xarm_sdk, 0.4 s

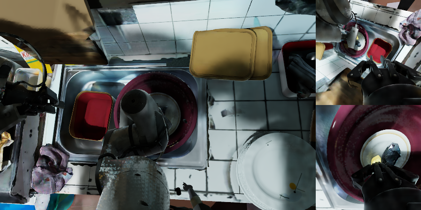R 495 0 54, 0 -4 -100, 100 1 0, 5. L 501 276 320, 0 -33 -94, -35 89 -31, 37. Camera 358 -130 916, 24 15 -96, 2 -99 -14
right.set_servo_cartesian([494.8, -0.3, 54.2, -179.8, 2.0, 90.7])
right.set_gripper_position(50)
left.set_servo_cartesian([500.8, 275.5, 319.6, -161.9, -6.3, -160.6])
left.set_gripper_position(351)

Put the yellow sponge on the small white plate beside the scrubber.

right.set_servo_cartesian([501.8, 6.1, 43.3, -180.2, 0.1, 89.9])
right.set_gripper_position(0)
left.set_servo_cartesian([500.9, 275.6, 319.6, -161.9, -6.3, -160.6])
left.set_gripper_position(349)
